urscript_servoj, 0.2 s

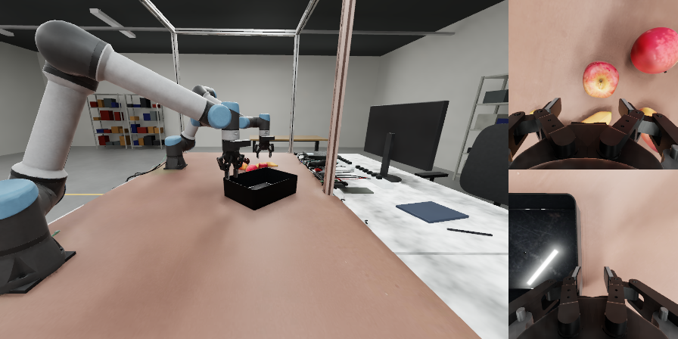R joints -152 -66 90 -114 -90 75, 496 -121 145, 0 -1 -100, -74 -67 1, 35. L joints -198 -59 87 -119 -90 54, 674 450 105, 1 0 -100, -95 -32 0, 85. Camera 585 -968 400, 1 96 -26, 100 -1 1
servoj([-2.6604, -1.1506, 1.5784, -1.9916, -1.5725, 1.3129]) # right
rq_move(151) # right
servoj([-3.4556, -1.0286, 1.5242, -2.0714, -1.5731, 0.9343]) # left
rq_move(0) # left

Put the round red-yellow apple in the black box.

servoj([-2.7069, -1.3393, 1.7367, -1.9695, -1.5723, 1.2669]) # right
servoj([-3.5037, -1.0103, 1.5654, -2.1285, -1.5680, 1.1053]) # left
